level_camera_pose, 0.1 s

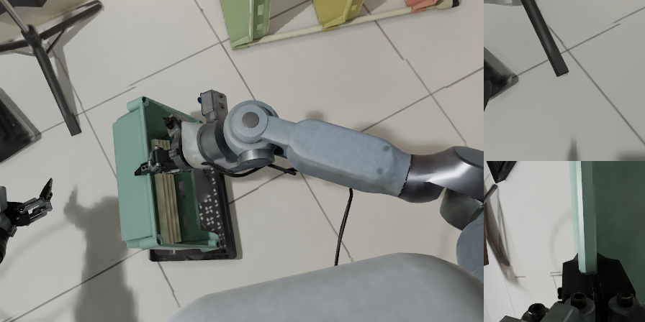R -205 948 255, -76 65 -8, 64 76 9, 2. L -420 932 242, 5 55 83, 100 0 -5, 101. Camera 1204, 0 96 28, 100 0 0
R449737314424565492564576509002 L395733310505555583600500495101

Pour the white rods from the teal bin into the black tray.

R449737314424565492564576509000 L395733311
